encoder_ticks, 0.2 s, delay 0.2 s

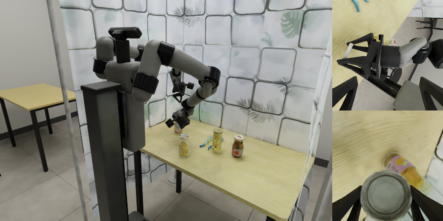R joints -61 35 -97 -96 -48 7 -19, 410 1 115, 39 44 -80, 13 84 53, 59. L joints -78 7 -76 -39 51 69 -89, 447 20 283, -45 -63 -63, -37 -51 78, 79. Camera -630 -764 681, 72 61 -34, 65 -76 0
1351,2450,944,951,1499,2127,1835,59,1159,2124,1179,1605,2628,2831,1031,79

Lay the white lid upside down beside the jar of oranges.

1383,2415,1023,1033,1668,1996,1721,18,1159,2125,1179,1604,2628,2832,1031,81
